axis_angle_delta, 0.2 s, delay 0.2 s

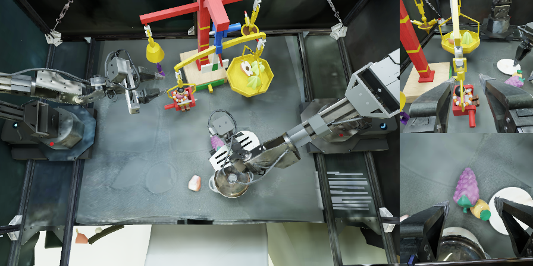R -73 -82 76, 43 23 -87, 50 -86 2, 63. L 82 101 219, 24 -94 -25, -97 -25 0, 32. Camera -257 -3 828, 29 0 -96, -2 -100 0

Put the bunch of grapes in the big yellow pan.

right position: 0.1 0.5 0.2; rotation: 0.99 0.05 0.13 1.5; gripper: 6.3
left position: 0.0 0.0 0.0; rotation: -0.53 0.78 0.33 0.1; gripper: 3.2
